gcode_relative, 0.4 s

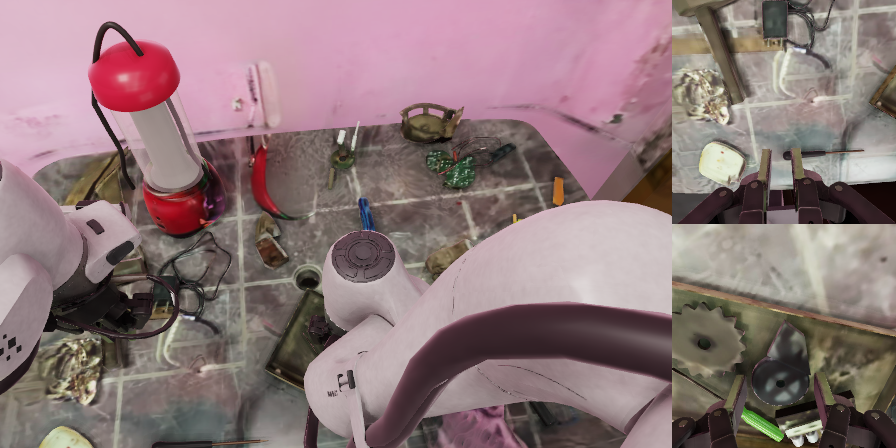R 352 -100 18, -1 0 -100, -29 -96 0, 64. L 360 215 196, 1 0 -100, -4 -100 0, 22. Camera 110 -43 850, 50 -5 -86, -11 -99 0

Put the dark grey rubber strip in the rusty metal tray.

T1 G91 G1 X3.0 Y-8.8 Z46.3 A0.0 B0.0 C0.0 S63.1
T2 G91 G1 X0.0 Y0.0 Z0.0 A0.0 B0.0 C0.0 S21.4
